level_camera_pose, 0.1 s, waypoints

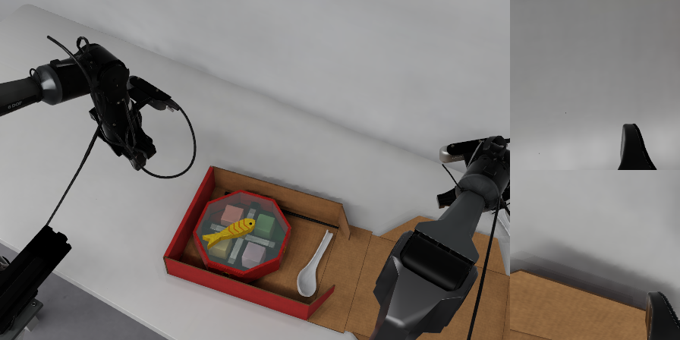R 402 895 602, 22 93 29, 97 -24 4, 24. L -224 834 669, 3 100 4, 76 0 -65, 42. Camera 984, 0 79 61, 100 0 0
R601724400522593529597476504024 L444708417503600504576500435042

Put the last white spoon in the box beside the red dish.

R611723401518593532596476513024
